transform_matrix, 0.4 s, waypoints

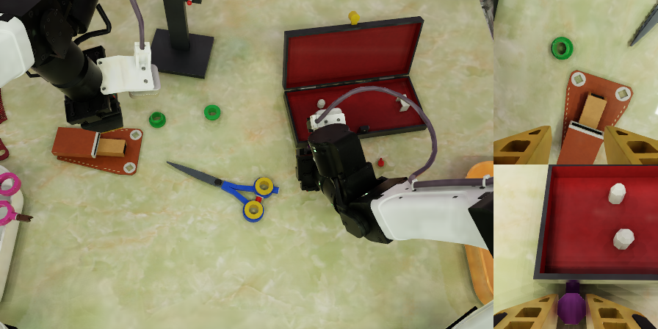R 347 -148 13, 72 11 -68, 16 -99 0, 18. L 370 185 124, 17 -18 -97, -97 -21 -13, 36. Camera 2 3 707, 42 -4 -91, -2 -100 4
right matrix: 0.675 0.157 0.721 0.347 0.109 -0.988 0.113 -0.148 0.730 0.002 -0.684 0.013; gripper: 0.018
left matrix: 0.184 -0.968 0.170 0.370 -0.961 -0.214 -0.176 0.185 0.207 -0.131 -0.970 0.124; gripper: 0.036

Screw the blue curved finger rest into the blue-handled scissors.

right matrix: 0.694 0.183 0.696 0.336 0.132 -0.983 0.126 -0.148 0.708 0.005 -0.706 0.012; gripper: 0.000
left matrix: 0.185 -0.968 0.169 0.370 -0.961 -0.214 -0.176 0.186 0.207 -0.130 -0.970 0.124
